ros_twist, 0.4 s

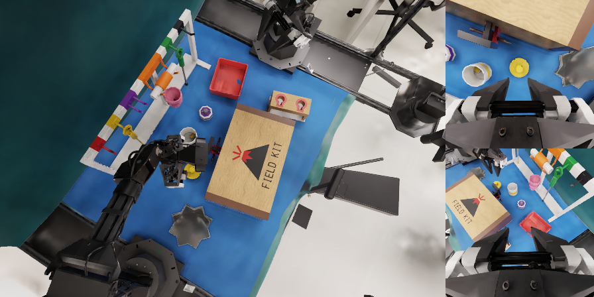R 3 -254 281, 36 61 -71, 87 -50 1, 46. L 57 124 88, -22 -14 -97, -51 86 -1, 38. Camera -118 201 891, 12 -22 -97, -87 -49 0

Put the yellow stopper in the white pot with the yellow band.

right_twist: {linear: {x: 0.000, y: 0.000, z: 0.000}, angular: {x: 0.00, y: 0.00, z: 0.00}}
right_gripper: {position: 0.047}
left_twist: {linear: {x: -0.008, y: -0.003, z: -0.025}, angular: {x: 0.00, y: 0.00, z: -0.01}}
left_gripper: {position: 0.039}
